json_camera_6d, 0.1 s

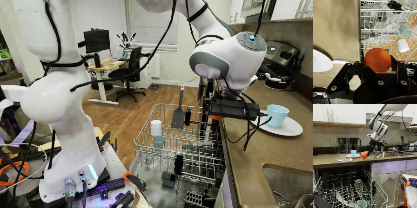R 255 42 634, 10 56 82, -97 -13 21, 64. Camera 410, 0 -89 -46
{"arm": {"position": [0.255, 0.042, 0.634], "rotation": [-0.221, 0.820, -0.528, -0.970, -0.127, 0.208], "gripper": 0.064}}

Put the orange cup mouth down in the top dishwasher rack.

{"arm": {"position": [0.211, 0.036, 0.647], "rotation": [-0.246, 0.717, -0.652, -0.965, -0.121, 0.232], "gripper": 0.024}}
